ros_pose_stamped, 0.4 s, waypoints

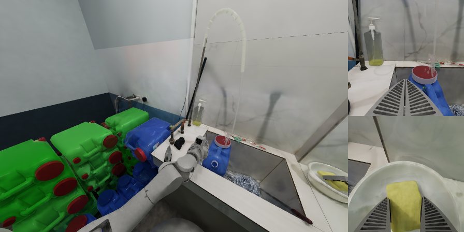R 340 -871 60, 52 -20 -83, -36 -93 0, 67. L 548 -194 143, 78 -54 -31, -57 -82 0, 0. Base. Camera 49 24 637, 87 0 -50, 0 -100 0
right_pose: {position: {x: 0.3401, y: -0.8706, z: 0.0601}, orientation: {x: 0.941, y: -0.176, z: 0.286, w: 0.052}}
right_gripper: {position: 0.0667}
left_pose: {position: {x: 0.5477, y: -0.1939, z: 0.1429}, orientation: {x: 0.773, y: -0.240, z: 0.561, w: 0.175}}
left_gripper: {position: 0.0000}
base: {forward: 0.0000, left: 0.0000, turn_left: 0.000}

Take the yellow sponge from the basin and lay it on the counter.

right_pose: {position: {x: 0.3368, y: -0.8720, z: 0.0737}, orientation: {x: 0.941, y: -0.175, z: 0.285, w: 0.050}}
right_gripper: {position: 0.0499}
left_pose: {position: {x: 0.5479, y: -0.1938, z: 0.1427}, orientation: {x: 0.774, y: -0.239, z: 0.559, w: 0.175}}
